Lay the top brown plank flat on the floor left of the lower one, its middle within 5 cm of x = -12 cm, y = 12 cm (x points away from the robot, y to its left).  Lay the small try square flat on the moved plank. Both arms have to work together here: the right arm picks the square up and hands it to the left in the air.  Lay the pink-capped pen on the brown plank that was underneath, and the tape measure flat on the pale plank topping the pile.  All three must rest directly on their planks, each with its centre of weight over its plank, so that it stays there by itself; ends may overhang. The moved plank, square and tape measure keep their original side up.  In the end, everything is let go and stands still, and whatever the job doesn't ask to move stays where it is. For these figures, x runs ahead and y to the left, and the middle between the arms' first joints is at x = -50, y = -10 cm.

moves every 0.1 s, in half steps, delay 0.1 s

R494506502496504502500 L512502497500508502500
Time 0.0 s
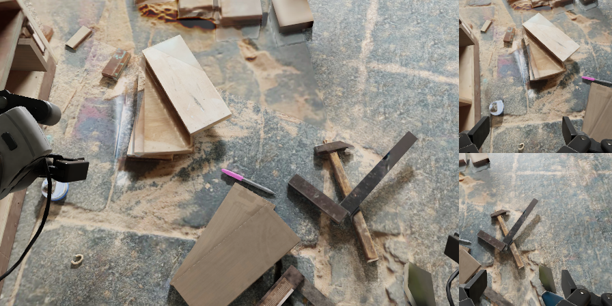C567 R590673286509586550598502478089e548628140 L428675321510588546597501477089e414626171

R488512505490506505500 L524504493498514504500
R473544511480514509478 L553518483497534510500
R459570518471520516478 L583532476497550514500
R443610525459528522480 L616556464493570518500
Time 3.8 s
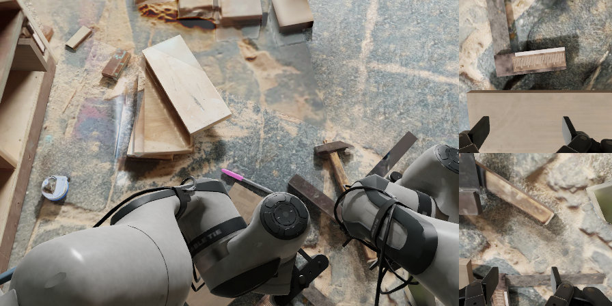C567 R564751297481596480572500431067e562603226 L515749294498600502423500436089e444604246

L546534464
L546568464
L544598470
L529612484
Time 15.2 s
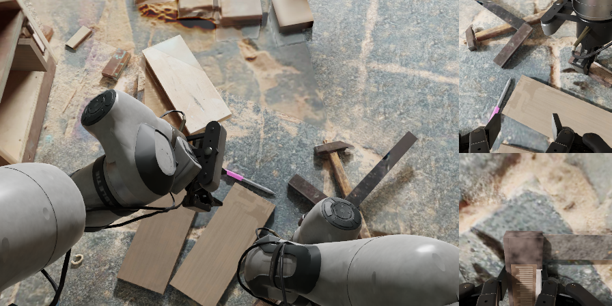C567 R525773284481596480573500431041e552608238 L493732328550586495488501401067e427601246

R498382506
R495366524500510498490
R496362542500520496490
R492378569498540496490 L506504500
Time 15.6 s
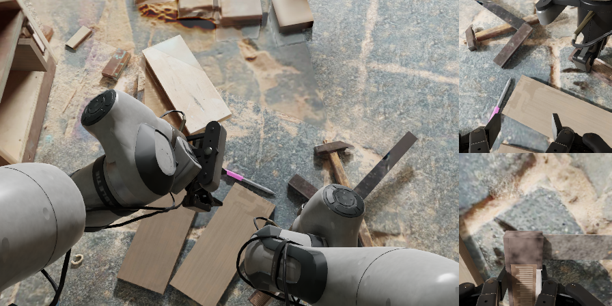C567 R522757290479596482569502427041e552604230 L493732328550586495488501401067e427601246

R487398589498556496490 L512508499500500498500
R481430607496572498490 L518516499498498496500
R478458617496584498490 L526522499498498494500
R474476621494588500490 L530528500498498492500
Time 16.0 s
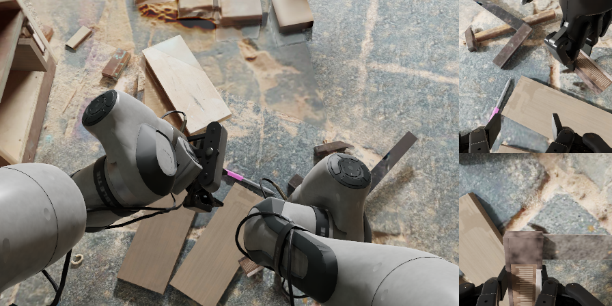C567 R518748303476596490544502410041e552603227 L494733328551586495488501401067e428601246

R472490626496592502490 L534532502498498492500
R474496613496582502490 L532532506498498494500
R475498601498574502490 L531528510498498494500
R482496571498552502490 L527522515
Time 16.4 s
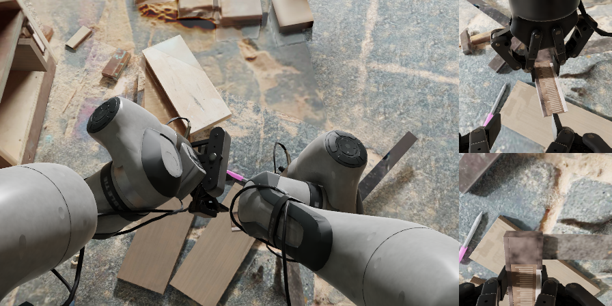C567 R514748321473596500501501400041e552606234 L497736326553585493489499401067e430601248

R488492549498534502490 L523518517
R495488528498520500490 L519514517
R501486518500512500490 L517510517
R505484512500508500490 L517510517
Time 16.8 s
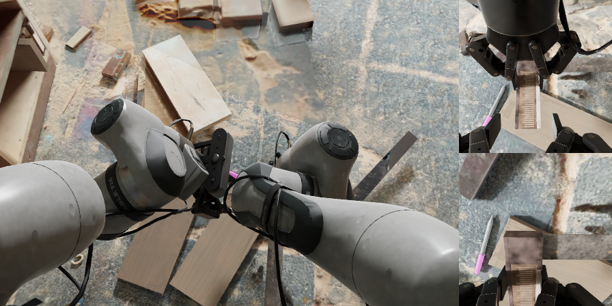C567 R513749324473596502492499400041e551608237 L497737326553584493489499401067e431602249

R505484510502506500490 L517508515
R504484508 L515510513
R504484508 L508508508
R504486506 L504506506
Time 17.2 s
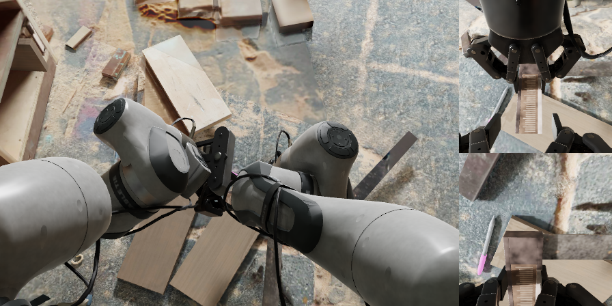C567 R513748325473596503490500401041e551608237 L500738328554584494489500401067e433602251

R504486504
R502488500
R502490496 L498496498
R500494494 L498496498
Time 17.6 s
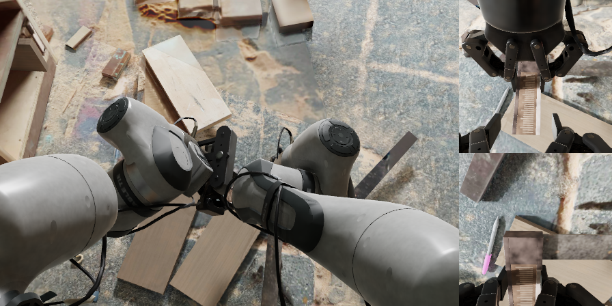C567 R513747327473596504489501401041e551608237 L500738328554584494489500401067e434603252

R502498492 L498496498
R502500492 L498496498
R503502490 L498496498
R502502492 L498496498
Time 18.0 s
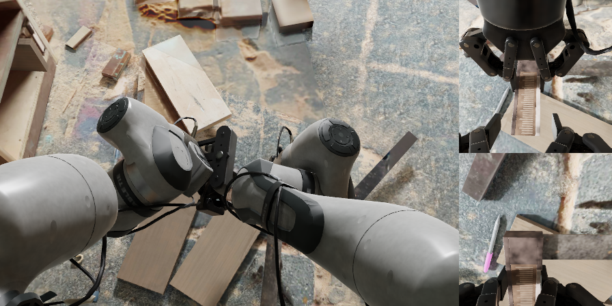C567 R513747326473596504489501401041e551607236 L500738328554584494489500401067e434603252

R502500494 L498496498
L498496498
L498496498
L498496498
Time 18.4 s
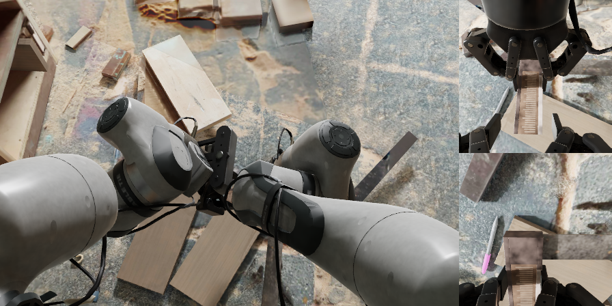C567 R513747326473596504489501401041e551607236 L500738328554584494489500401067e434603252

L498496496
L498498496
L498498496
L498500496
L496502496
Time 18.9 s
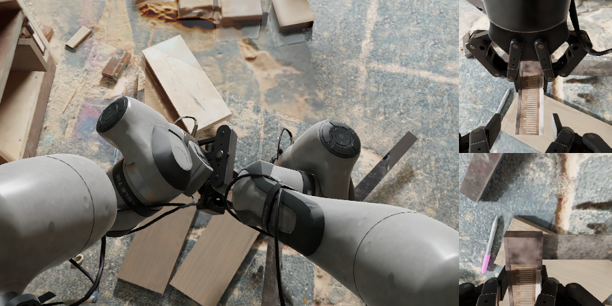C567 R513747325473596503489500401041e551607236 L500738328554584494489500401067e434602251

L496502496
L498502496
hold
hold
hold
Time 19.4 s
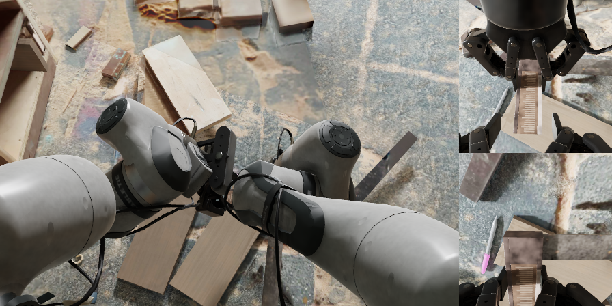C567 R513747325473596503489500401041e551607236 L500738328555584494489500401067e434603251

hold
L508510500
L516520499
L530540496
L542558496500502502500
L542568500
L540568506502504506500
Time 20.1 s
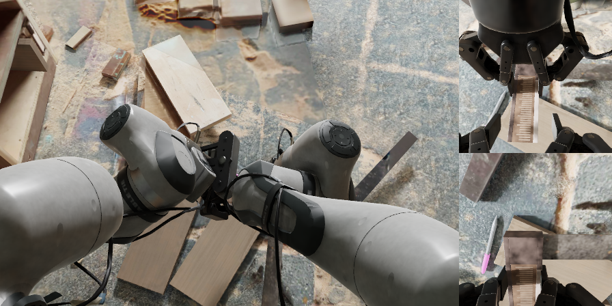C567 R513747325473596503489500401041e551607236 L503741325556583493489499401067e436603253

L531552514
L523536519
L517524519502500502460
L513516519502500502460
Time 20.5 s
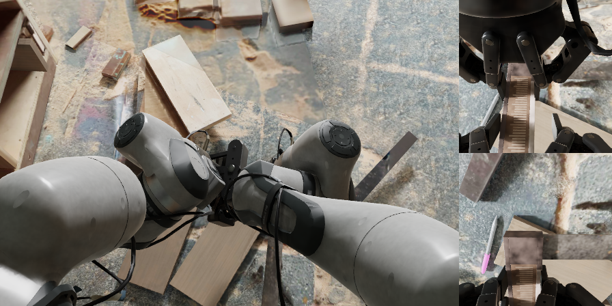C567 R513747325473596503489500401041e551607236 L506746325554584493489499401058e440605256

L511512513502500502460
L506508508502500502460
L502504502500500500460
R496500502 L498502500500500500460
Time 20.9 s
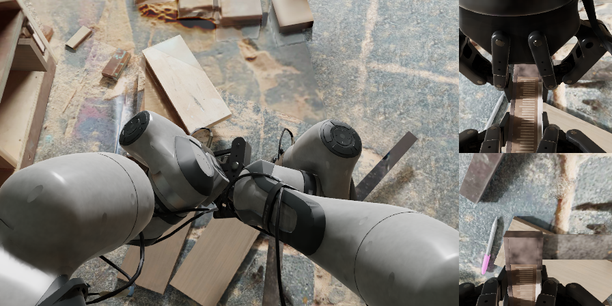C567 R514747325473596503489500401041e551607236 L507747327554584494488500401041e442606257

R494500500500500500523 L496502500500500500460
R494500500500500500523 L496502500500500500460
R496496500500500500523 L496502500
R498494498500500500517
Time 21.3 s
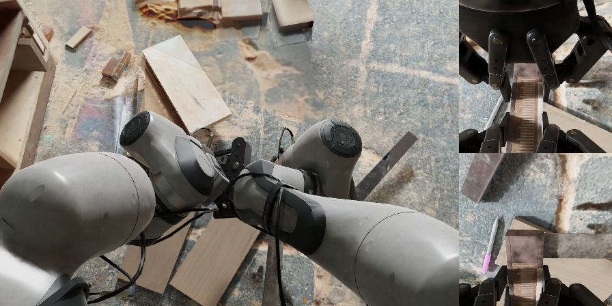C567 R513746326473596504489501401055e551607235 L506748327553584494488500401041e442606257

R508476496498500500508 L500492502
R518458491 L500488502
R522444497498502498500 L478488507500502498490
R526436503498506496500 L454490510500504498490
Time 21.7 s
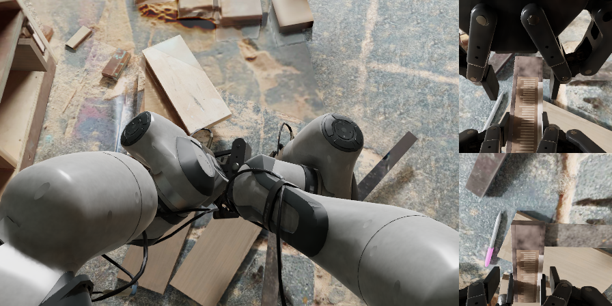C567 R513740327471596503490501401064e552606233 L506748327553584494488500401041e442606258

R513468521495512488500 L415490516500508496490
R498504536493518482500 L383490518498514496490
R477552559493524476500 L351490518496518496490
R458588576491528474500 L333490517494520496490
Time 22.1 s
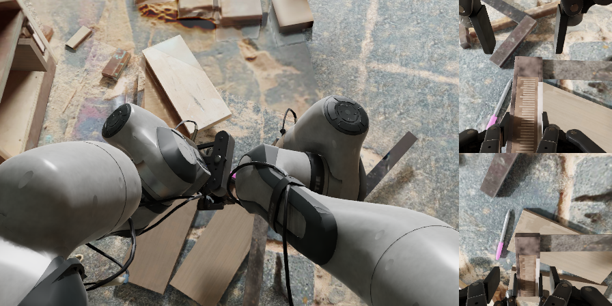C567 R512733330476597504483500401064e551606232 L493749334554584493485502401041e439606260

R445616595491532472500 L330502513494522496490
R441632607491534472500 L334512513494522496490
R446638609493532472470 L356536511494522496490
R451638605493530472470 L372560513494522496490
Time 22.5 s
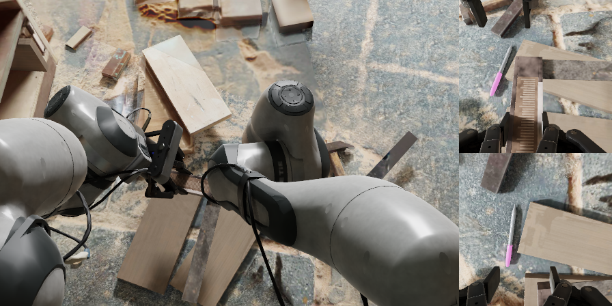C567 R502747343489599502466498406056e544615247 L465750339555583489476503403041e433608266

R468624584493526476472 L406578507494520498490
R479612567495522478482 L434586501492518500490
R494586546497514484492 L466570496492514500490
R504566530499508486500 L488550495492510500490
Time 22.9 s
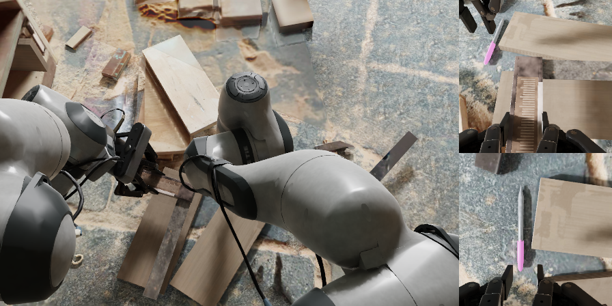C567 R497759351496600500457498410033e537625258 L454762340553583485469502405041e433613275

R509546518499504490500 L500526494494506498490
R511534511499502490500 L504508494494502496490
R510528505500500492500 L504498494496502494490
R510528503502500492500 L502496492496500494490
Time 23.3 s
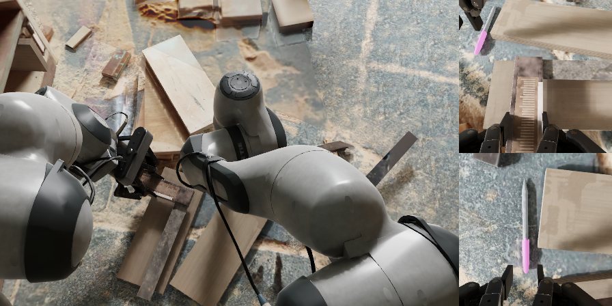C567 R497761353496600499456498410033e536629260 L454764341552584484468502405041e435615278

R512530501502500492500 L501496490496500494490
R512530501502500492500 L501496488494500494490
R508528502500500492500 L499498490496500496490
R504520504 L500498494
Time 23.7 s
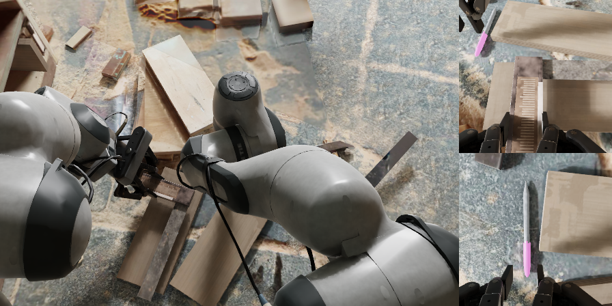C567 R499763352499600499456499410033e535629261 L454764340554582482468501405041e434615278

R500510506 L500500496
R498502506
R500496504
R500496502
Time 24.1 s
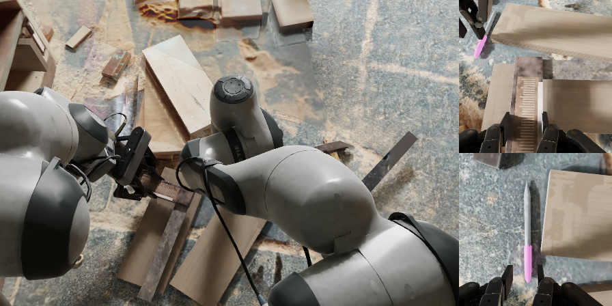C567 R498765353501600499456500410033e534631262 L455764339555582482468501405041e434615278

R500496498
R500498496
R500498496
R500498496
R502498496
R502498496
R502498496
R500506494 L496506500500500504490
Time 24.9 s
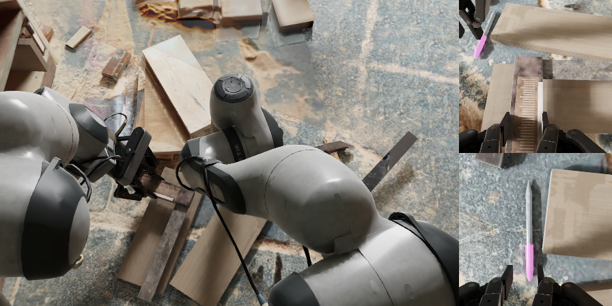C567 R498765353501600499456500410033e534631262 L455764339555582482468501405041e434615279

R500516494 L496512500500498508490
R498530492 L496522502501498512490
R498546492 L496530504501496516490
R496552496 L500532502501496514490
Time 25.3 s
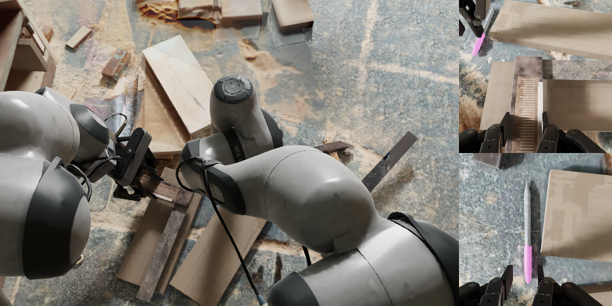C567 R499768352501600498456499410033e534632262 L454766339552584482468500405041e435616279

R496554500 L502530502501498512490
R496544504 L502520502500498508490
R496534508 L500512504500496506490
R495522510504500504466 L500506506500496506519
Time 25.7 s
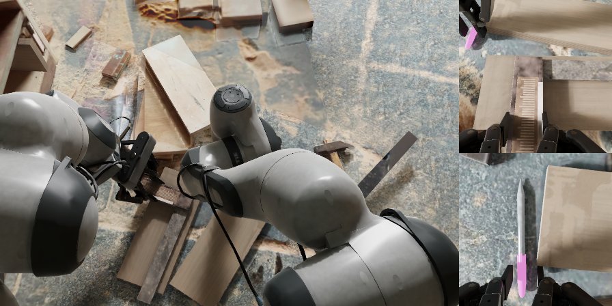C567 R499773351501600498456498410033e533634264 L454768339550585481468499405041e436617280

R495514512504500504466 L500504508502496506519
R495508512504500504469 L500502508502496504519e492498498
R494508508504500502478 L500502506502496504512e490496499
R494508508504500502488 L498484504
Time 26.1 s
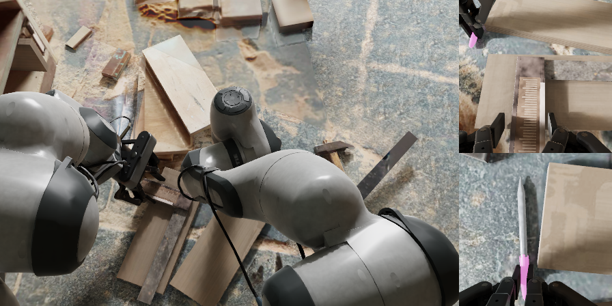C567 R499774351501600498456499410010e533635264 L454769340549585483469499405060e435617280

R494506508504500502490 L490464503
R496502506502500502490 L478428503500498504500
R496498506502500502490 L466398504500496504500
R498472504 L422384500501480514500
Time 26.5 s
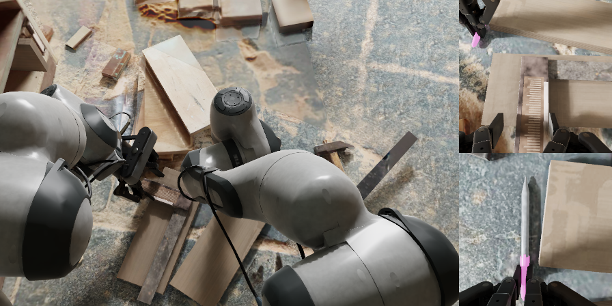C567 R498774352501600499456500410010e533635264 L452764342546587483469498405060e433614276

R498448502 L381380490499466524500
R497418486500490502490 L335408478498450538529
R498394468500478500490 L308436474498438548529
R498396424496452500490 L302480472499430556526
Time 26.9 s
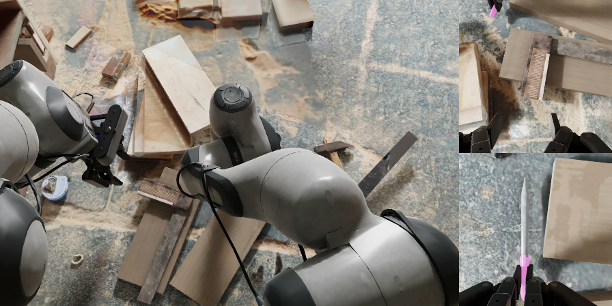C567 R497767354500600502459502409010e534631261 L428749345531595491492493401073e426607266

R500406386496430498490 L304512472499428558515
R502436350494408496490 L333544477501434554505
R505458330494394496490 L359566479500440548500
R509482325496386498490 L411570485498458534500
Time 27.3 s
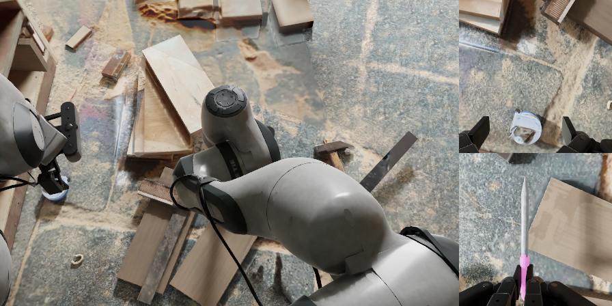C567 R493758336500600500505500400010e537621252 L397752343502600499532498405089e423606263

R511496331500382500490 L449570489497472524500
R514510349500388502490 L478552493497486516500e518522547
R515518367500396500490 L488534495497494510500e510514530
R517520405502418500490 L494518494
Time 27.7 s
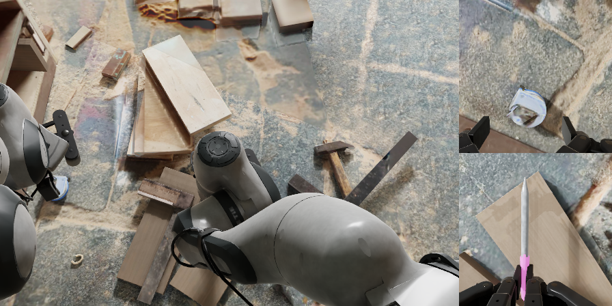C567 R492761317500600499552499414010e539615246 L393759342494600498541500409089e425608268

R517522437502438500490 L492508494
R516512467502462500490 L490504497
R515502483502478500490 L490504497
R512494493500486502490 L494504496
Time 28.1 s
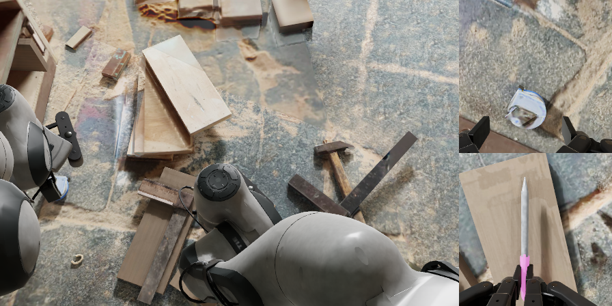C567 R493765309501600499571499429010e539614245 L392760342493600497541500409089e425608269

R510492497500492502490 L496502498
R510490497500494502490
R508490498
R508492496
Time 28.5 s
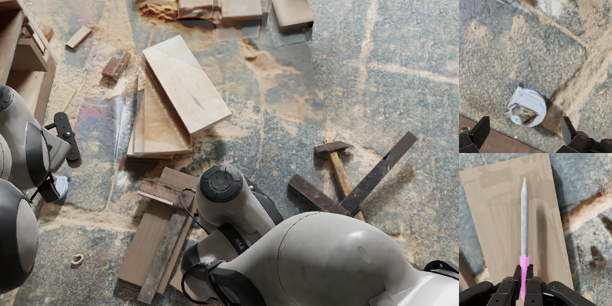C567 R494765309500600499572500431010e540614245 L392760342493600497541500409089e425608269

R506492496
R504492496
R502494498
R500496498
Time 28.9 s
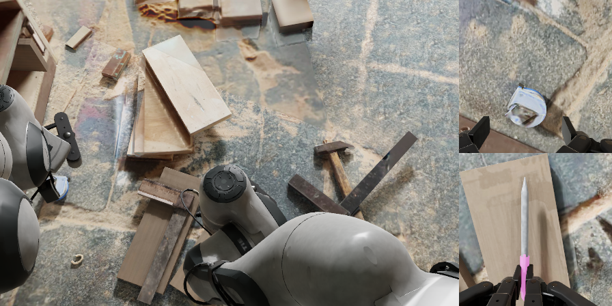C567 R494764309500600500573500432010e541613244 L392760342493600497541500409089e425609269

hold
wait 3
R500508502 L500510498
R500514504 L498522496
R502524504 L496544496
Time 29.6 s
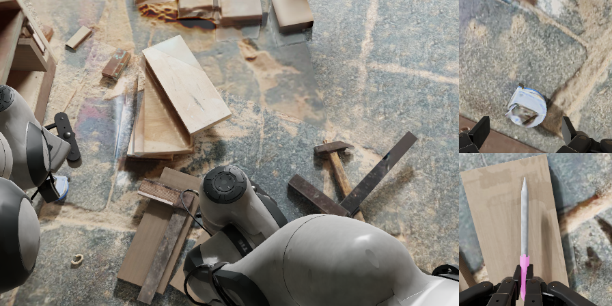C567 R494764309500600500573500432010e541613244 L392761342493600496541500409089e425609271

R502534506 L494562498
R502538508 L494570500
R501540510 L494574502
R501532510 L494556506
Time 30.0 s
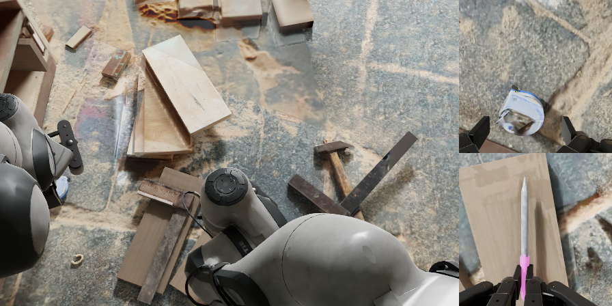C567 R495767308499600499573500431010e541614245 L391770340493600495540498408089e425613277

R499524510 L494538508
R499516512502500498519 L497520510
R499512512502500498519 L499506510
R499510512502500498518 L500500508506498498460
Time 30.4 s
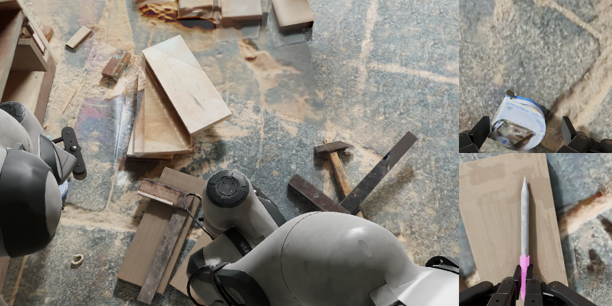C567 R495768308499600499573500432018e540615246 L391774340493600495540498408089e426616281

R497508510500500498510 L500498506506498498460
R494492508 L500498506504498498460
R494474504 L502498502504498498460
R496436502 L504498500502498500460
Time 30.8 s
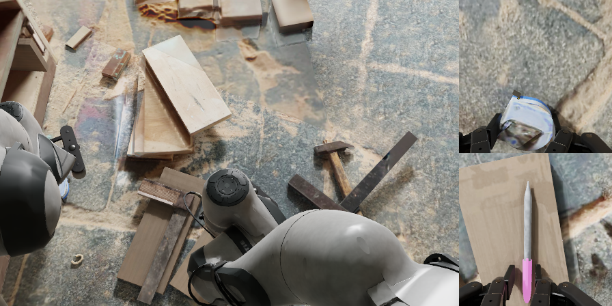C567 R495768310499600500573501432028e541614245 L390774341493600496540499409064e426616281

R500402496 L504496500502498500460
R523364483 L504482500502500500460
R544340470 L504466500
R584338452 L508432506
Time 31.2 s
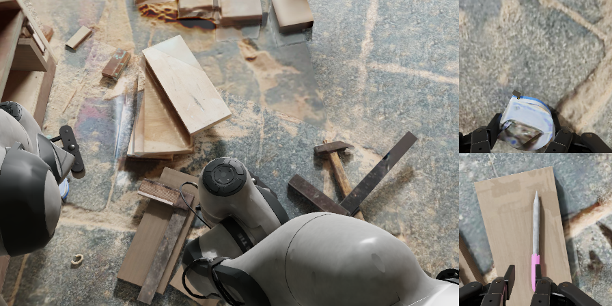C567 R495755312500600501573501432028e543610238 L390773341494600497541500409064e426615279

R615344436 L514400509
R638376423 L539376526498502500490
R650404414 L564366541498504498490
R648442414 L592382567498506498490
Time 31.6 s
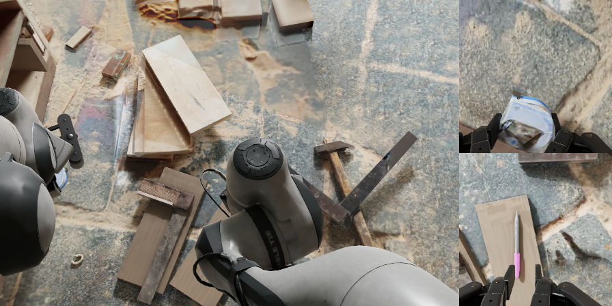C567 R515735307501600501573500432028e551601217 L396759348494600499538501407064e427611273

R642468415 L607402587498506500490
R616484424 L618438608496508502490
R593490433 L627468624494510504490
R556490451 L633490641494510506490
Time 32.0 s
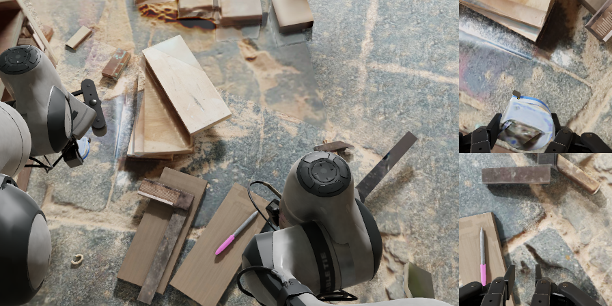C567 R533733300502600501573499431028e555599205 L416748364496600500532502405064e431611272

R528490463 L638506655494510506490
R509490474 L641514663494510508490e566594611
R501492478 L641516667492510508490e562608613
R501492480 L633516663494510508490
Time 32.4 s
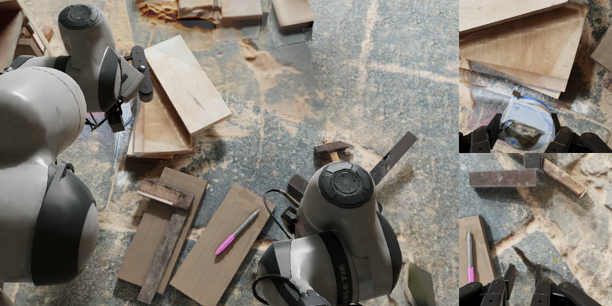C567 R535733298501600501573499432028e556599201 L440748386496600500524501403064e439621283

R501494480 L618514662494510508490
R501492482 L600518647494508508490
R503494488 L589522636496506508490
R502496494 L568528611496504506490
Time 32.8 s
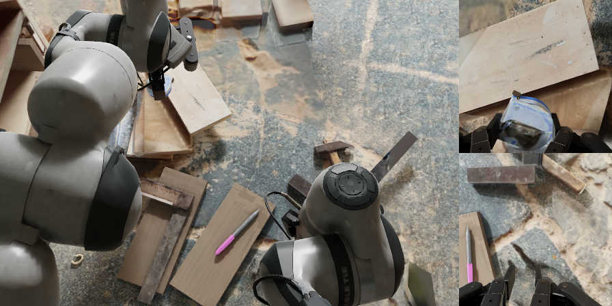C567 R535732296500600500573500432028e556599200 L458749405496600500517501401064e445635294

L551530590496502506490
L527528559496500506490
L510522538498498506490
L499514522498496506490
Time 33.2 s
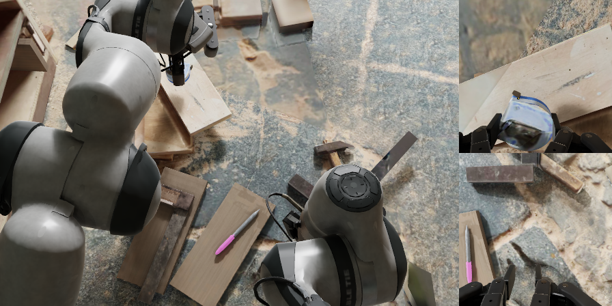C567 R535732295500600500573500432028e556599198 L463754413495600500514500401064e447646300

L495504512498496504490
L494498506496496504490
L494494502496496504490
L496494500496496504490
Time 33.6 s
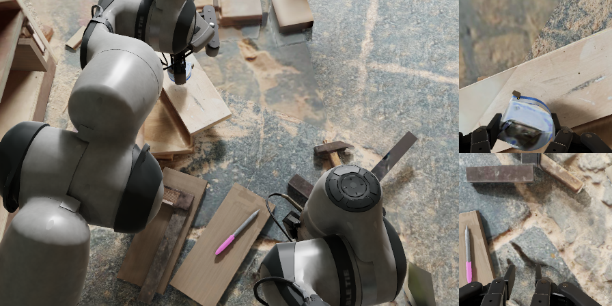C567 R535732295500600500573500432028e556599198 L463755415495600500514501401064e447649302

L496496500498496504490
L496496498498496504490
L494498500498496504490
L494498500
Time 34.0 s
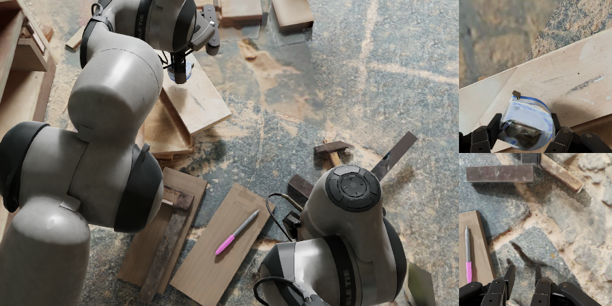C567 R535732295500600499573500432028e556599199 L464754414495600499515499401064e447650302

L494500502
L494500502
L494500500
R498498504 L492498500
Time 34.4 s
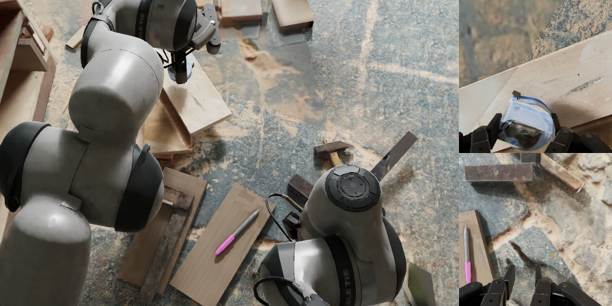C567 R535732295500600499573499432028e556599199 L464754414495600498516499401064e447650302

R498498504 L492498500
L496498500
hold
hold
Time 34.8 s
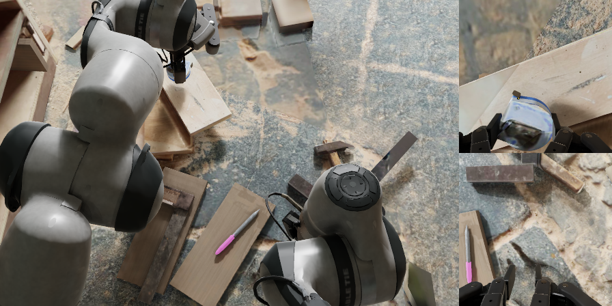C567 R535732296500600499573500432028e556599199 L463754415493600499516500401064e447650303

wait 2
L500504498
L500510496
L498520496
L498530494
L498532496
L500530498
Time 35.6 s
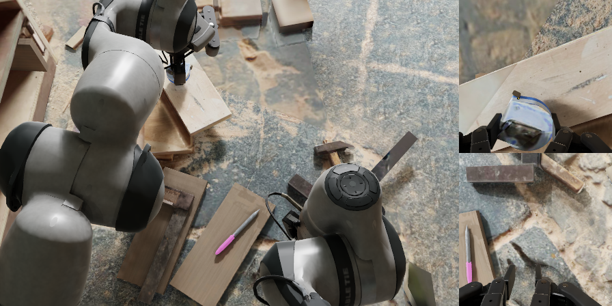C567 R535732296500600499573500432028e556599199 L462757414492600497516498401064e448651303

L500522502
L502512504
L502506506504500498526
L504502506504500498526
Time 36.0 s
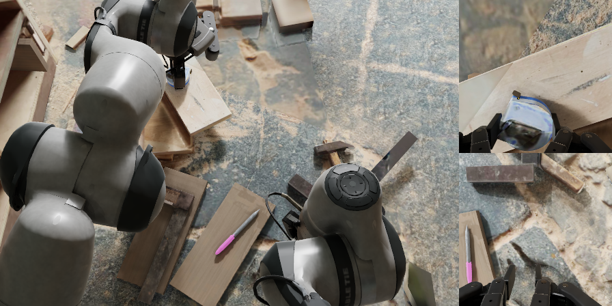C567 R535732296500600499573500432028e556599199 L462759414492600497516498401067e448652303

L504502506504500498526
L502502502502500498518
L502486498502500498508
L502472496
